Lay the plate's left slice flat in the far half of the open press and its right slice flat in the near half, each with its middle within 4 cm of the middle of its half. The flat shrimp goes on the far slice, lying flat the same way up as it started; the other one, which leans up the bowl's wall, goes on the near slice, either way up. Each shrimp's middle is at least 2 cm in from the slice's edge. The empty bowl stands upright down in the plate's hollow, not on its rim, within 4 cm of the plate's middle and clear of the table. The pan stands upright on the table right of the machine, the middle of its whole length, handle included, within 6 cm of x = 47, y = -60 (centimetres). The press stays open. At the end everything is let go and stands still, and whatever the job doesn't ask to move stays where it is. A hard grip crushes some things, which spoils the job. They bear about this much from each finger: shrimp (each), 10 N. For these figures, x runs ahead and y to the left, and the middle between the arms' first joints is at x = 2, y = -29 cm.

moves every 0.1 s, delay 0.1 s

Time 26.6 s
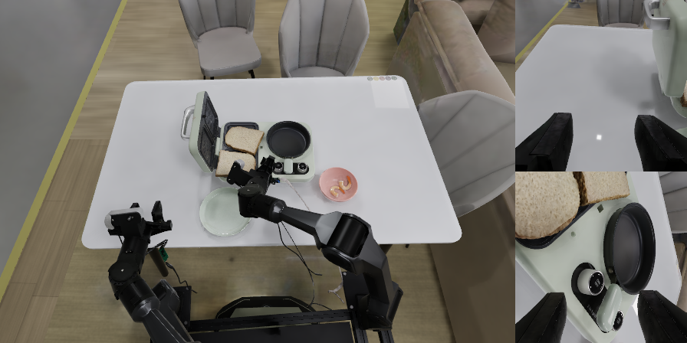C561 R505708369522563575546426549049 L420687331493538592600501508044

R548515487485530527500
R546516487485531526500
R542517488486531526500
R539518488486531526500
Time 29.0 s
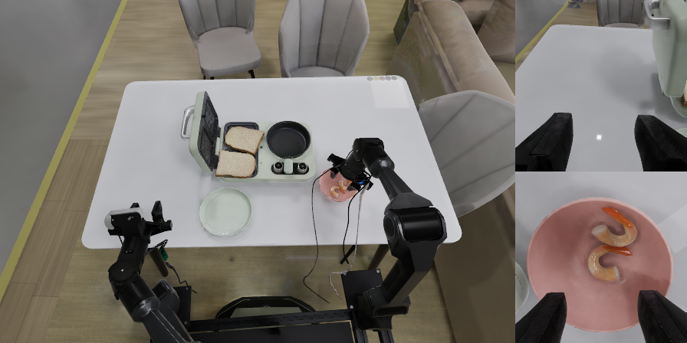C561 R564721363492599509574511434049 L420687331493538592600501508044

R496502502501502503500
R497500501
hold
hold
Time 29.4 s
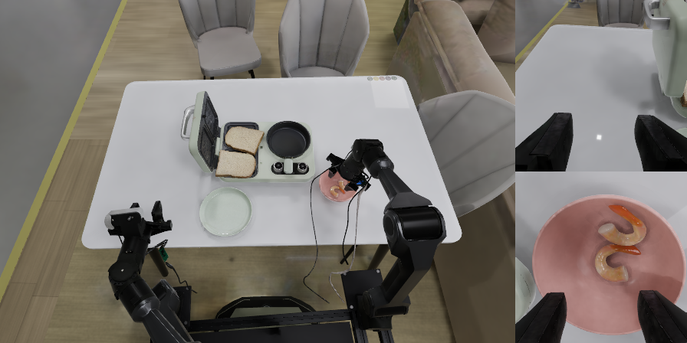C561 R563722364490599510572514432049 L420687331493538592600501508044

hold
hold
R502510499494498499493
R503520498488496499493
R503526497486496498500
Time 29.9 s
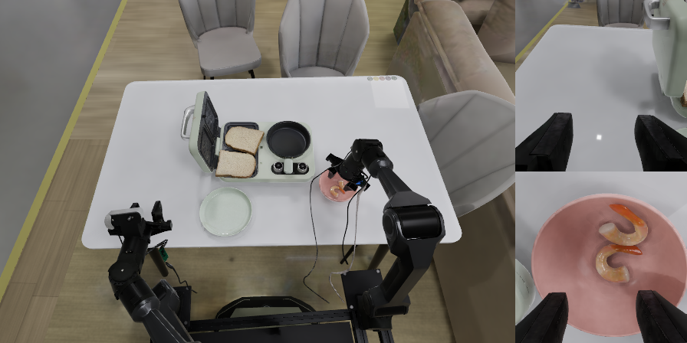C561 R563724364490599508572513432045 L420687331493538592600501508044

R502527495487495499500
R501523496492497499500
R500520497496497499500
R499511498
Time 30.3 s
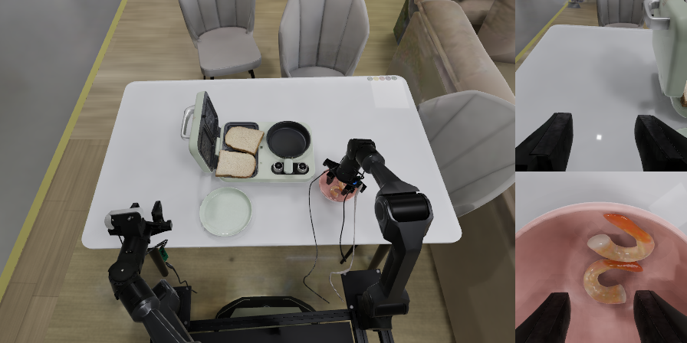C561 R563733364490599495574504433043 L420687331493538592600501508044

R500504498
R499500498
R499499497
R499499497
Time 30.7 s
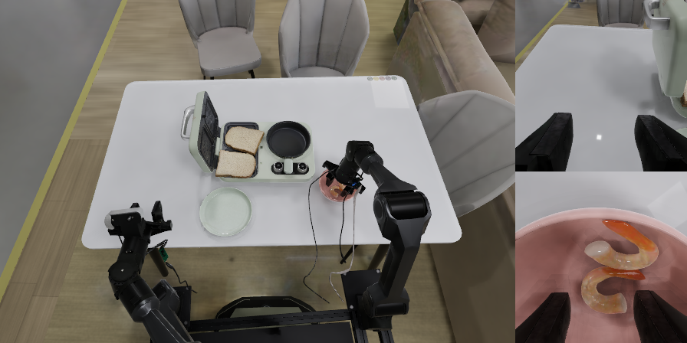C561 R563736364490599495574504433043 L420687331493538592600501508044

R499499497
R499499497
R500499498
hold
hold
